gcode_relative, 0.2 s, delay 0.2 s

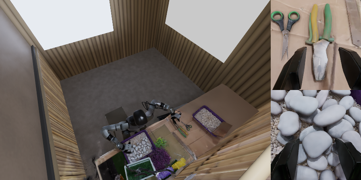R 188 -139 41, 35 64 -69, 88 -47 1, 48. L 122 447 73, 78 20 -59, 26 -97 2, 46. Camera 456 -201 1433, -55 22 -80, 38 93 0

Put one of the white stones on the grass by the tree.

T1 G91 G1 X0.0 Y0.0 Z0.0 A-0.1 B0.1 C0.0 S30.5
